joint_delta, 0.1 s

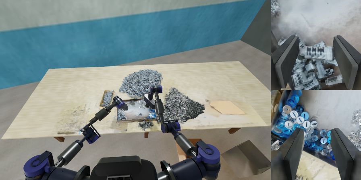R joints 153 -90 -77 -51 -10 112 -116, 634 -230 119, 1 0 -100, 85 53 1, 29. L joints 26 97 -46 -45 -31 85 -28, 661 59 83, 24 -11 -96, -41 -91 0, 37. Camera -100 -60 1252, 67 -2 -75, -6 -100 -2

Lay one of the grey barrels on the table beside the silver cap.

R504499500506501499497499 L516480520443496536404497
